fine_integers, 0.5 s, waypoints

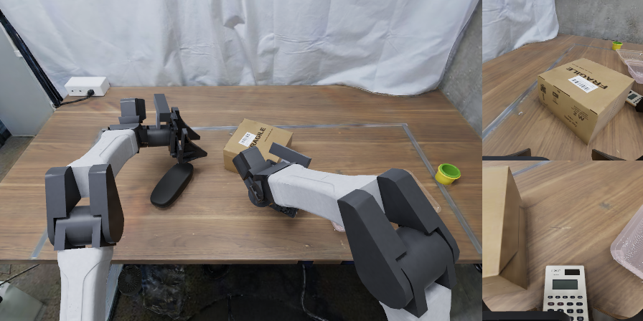R 454 -83 13, 62 -44 -65, -58 -81 0, 68. L 604 145 71, 33 -91 -24, -94 -35 4, 74. Camera 9 21 638, 69 1 -73, 0 -100 -1
45351,-8282,1273,25191,-8085,11528,6764,60419,14489,7120,16804,-11307,12808,7400

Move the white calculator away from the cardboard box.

45346,-8284,1285,25191,-8085,11528,6773,60864,14560,7599,16624,-11522,13134,7399
